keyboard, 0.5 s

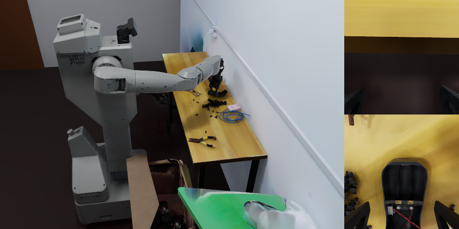R 298 1044 1825, 0 100 0, 37 0 93, 77. L -30 1145 1858, 77 62 12, 16 0 -99, 89. Camera 1090, 0 56 83, 100 0 0

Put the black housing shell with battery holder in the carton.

R> d1 f21 x1
